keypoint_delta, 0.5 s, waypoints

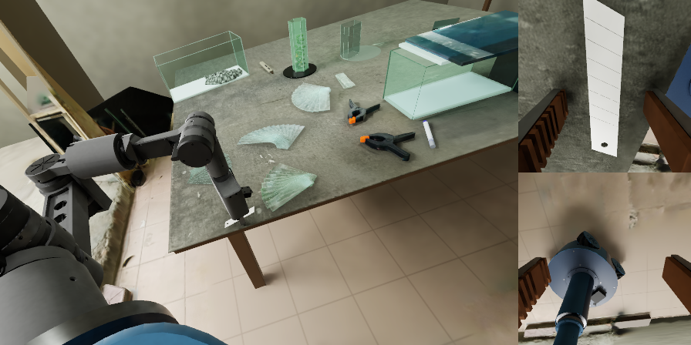R 458 276 -271, 0 100 0, 12 0 -99, 68. L -167 530 411, 0 100 0, 46 0 -89, 44. Base. Head 42 48. Camera 545, -14 68 72, 98 20 0

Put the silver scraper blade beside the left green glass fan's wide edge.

R500500500500500500500500500 L500503500493501513507501486 B500500500 E500500
